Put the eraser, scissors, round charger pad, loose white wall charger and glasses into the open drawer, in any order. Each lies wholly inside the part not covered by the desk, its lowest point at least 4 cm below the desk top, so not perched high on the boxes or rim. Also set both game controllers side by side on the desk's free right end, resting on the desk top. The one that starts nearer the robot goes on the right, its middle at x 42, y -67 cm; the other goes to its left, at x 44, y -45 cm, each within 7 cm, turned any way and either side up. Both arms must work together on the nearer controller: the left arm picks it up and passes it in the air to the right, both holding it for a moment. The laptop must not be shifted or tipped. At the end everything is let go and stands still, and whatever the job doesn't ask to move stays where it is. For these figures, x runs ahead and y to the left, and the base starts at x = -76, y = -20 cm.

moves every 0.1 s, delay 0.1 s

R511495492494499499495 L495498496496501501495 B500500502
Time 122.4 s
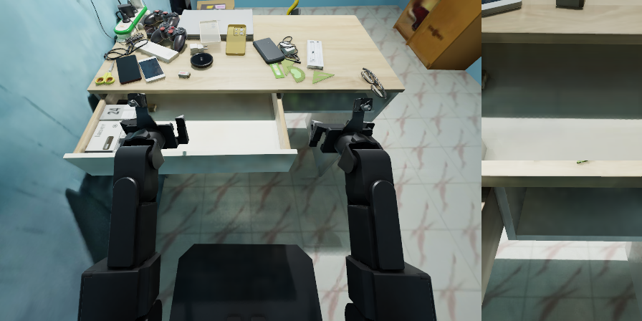C561 R564596337498537593600501502099e577608220 L450594338498534594600498503100e440608222

R522490483488498498495 L488497490492502502494
R524480488495500497500 L486491492496501503500
R527476488496500496493 L481488493496501504492
R524480483490498497493 L484490491492503503492
R530476484492499495500 L479485492494501505500
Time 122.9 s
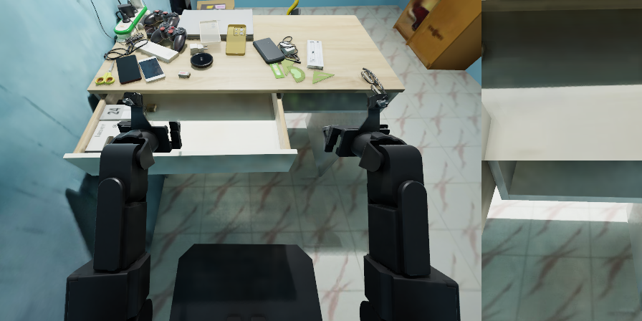C561 R572595328495558582600501505088e586605221 L447596332503550586600499497086e434607222

R531474485493499495493 L479482493495501505492
R528477483490498496493 L483484491493503503492
R529477484492499495500 L480484493494502504500
R530475485492499496493e549473504 L479483493495501504492
R528479481489498497493e556466502 L482486492493502504491
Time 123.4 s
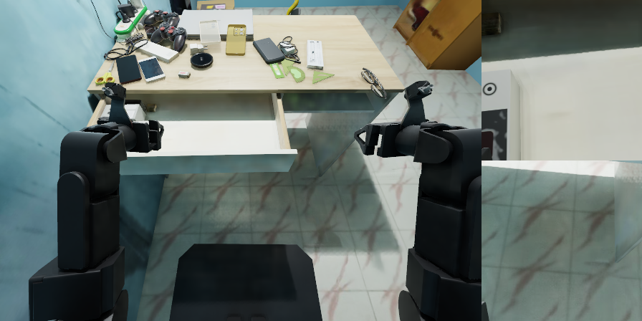C561 R585588319494573568600500508078e604596222 L440592327505564577600503492074e423603225

R530479483491498492500 L481486492494502504495
R523481485492498495493 L481485494495502504492e465482507
R519484485491497497493e561438496 L483487494495501504492e463480506
R519488484491497494500e552440494 L486488495495502505500
R514494485492497495500 L494491496496503503500
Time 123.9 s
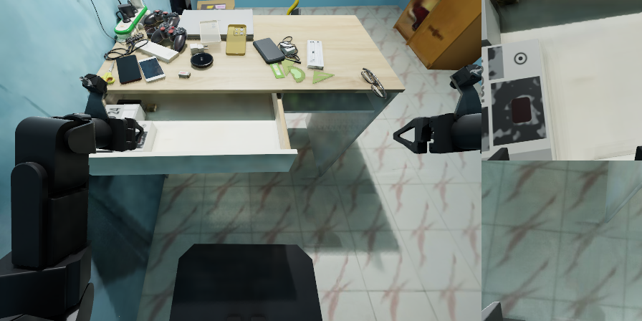C561 R599578311499583556599494510067e629575222 L432588323504574567599506488061e410596227

R506498488493497498500 L495492498498502502500e475483503
R503503495496499499500e516475498 L495497502e473481502
R503504501e516473500 L496501505501501504500
R500510499497498498500 L501505505
R499512499 L500507505e488490503
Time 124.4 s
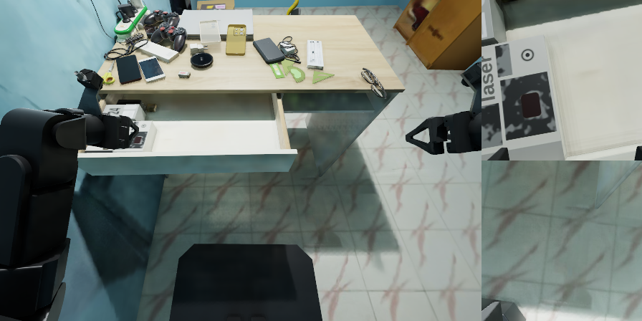C561 R600578311499585553599493513067e638562221 L431587323504575566599508485061e402591228

R500512500e510482502 L499507506e485488504
R501513501e512476504 L497507505
R504510498496500497500 L497504505
R503507498497501499500 L498502504
R501505499e504492501 L498500503e492493503
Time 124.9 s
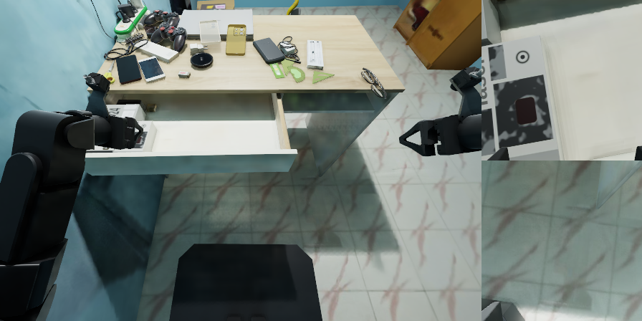C561 R599581311499585552599493514067e641557222 L431590325504575566599507486061e399589229

R501503499e503493501 L499499502e492493503
R502502498 L497499501
R502501500 L497497502
R502501500 L498498502
R502500500 L498498501
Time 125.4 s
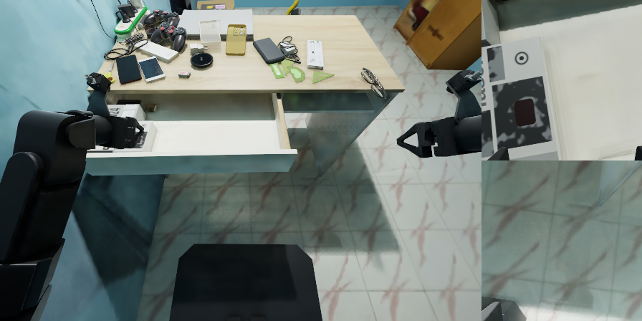C561 R599582311499586551599493513067e641556222 L431590325504575566599507486061e398587229

hold
hold
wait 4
B505499500
B510497500
B514496500
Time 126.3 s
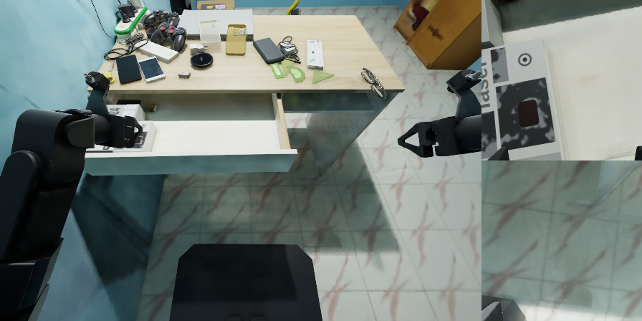C561 R600582311500586551599493513067e641555223 L431590326504575566599508486061e398587230

B518494500
B519493500
B519493500
B519493500
B519493500
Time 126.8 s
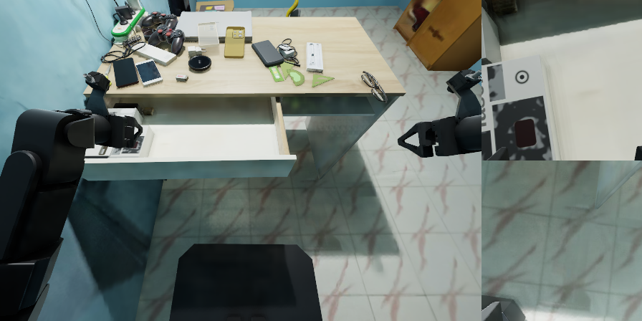C560 R601586311500586551599493513067e642559222 L432593326504575566599508486061e399591230

B519493500
B519493500
B519493500
B519493500
B519493500
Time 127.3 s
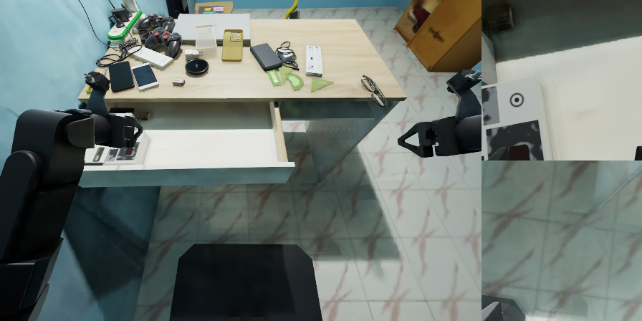C560 R596581312500586551599493513067e637555223 L427589326504575566599508486061e393586231

B519493500
B519494500
B519494500
B519494500
B519493500
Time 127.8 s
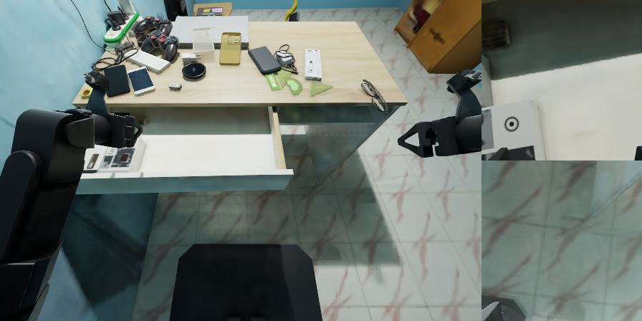C560 R603581315500586551599493513067e644554225 L434589329504575566599508485061e401586233

B519493500
B519493500
B519493500
B518493500
B518493500
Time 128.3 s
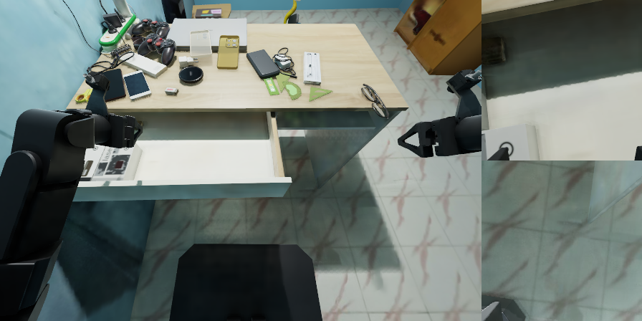C560 R600584315499586551599493515067e643557227 L431592327503575566599508487061e399589231

B518493500
B519493500
B519493500
B519493500
B519493500
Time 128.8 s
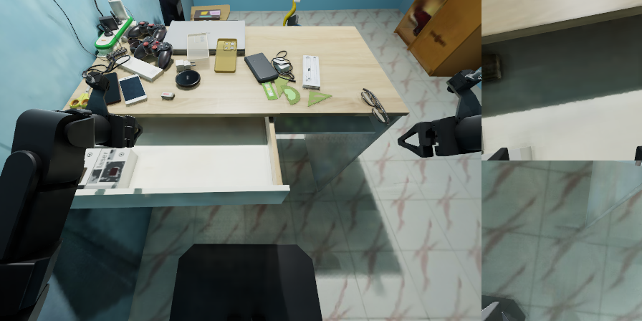C560 R597583313500586551599493513067e639556224 L429591328504575566599508485061e395588232

B519493500
B519493500
B519494500
B519494500
B519494500
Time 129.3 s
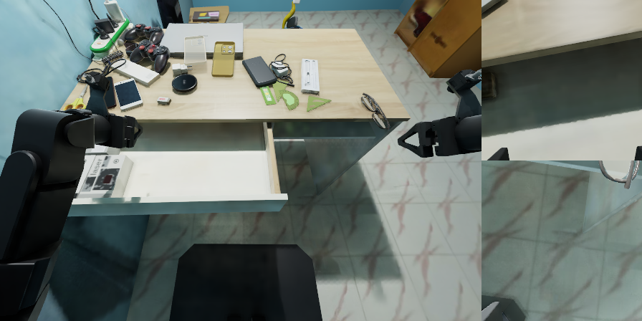C560 R599582310500586551599493512067e639555221 L430589326504575566598508485061e395587231

B519493500
B519493500
B519493500
B519493500
B519493500
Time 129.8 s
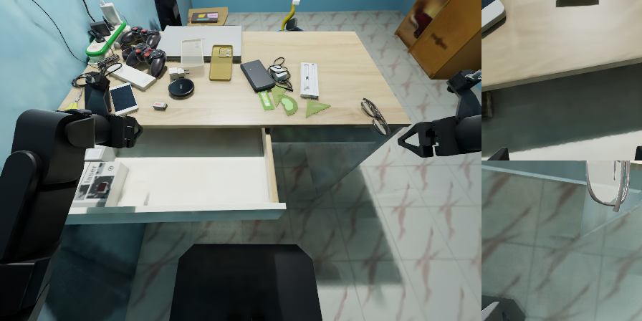C560 R599583314499586551599493514067e641556225 L430591327503575566599508486061e397588231

B519493500
B519493500
B519493500
B519493500
B518493500
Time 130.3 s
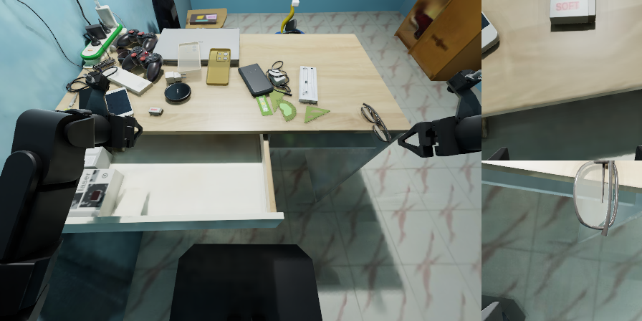C560 R602585313500586551599493513067e643558224 L433593328504575566599508486061e399590232

B518493500
B518493500
B519493500
B519493500
B519494500
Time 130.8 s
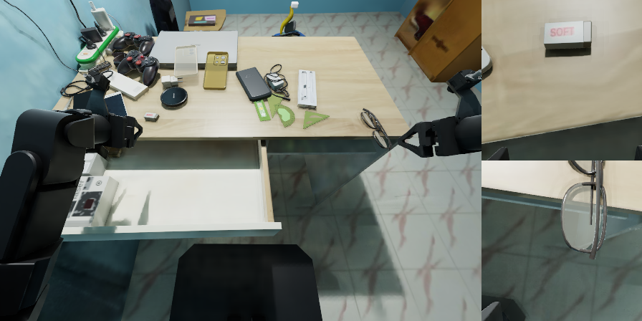C560 R598585312500586551599493513067e639558223 L429593327504575566599508485061e395590231

B519494500
B519494500
B519493500
B519493500
B519493500
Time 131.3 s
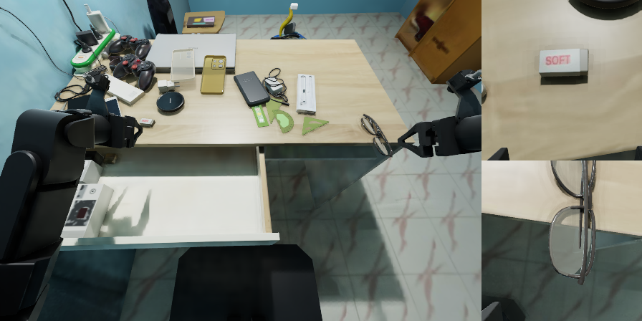C560 R600582312500586551599493513067e642555223 L432590326504575566599508486061e398587230

B519493500
B514495500
B509496500
B505497500
hold
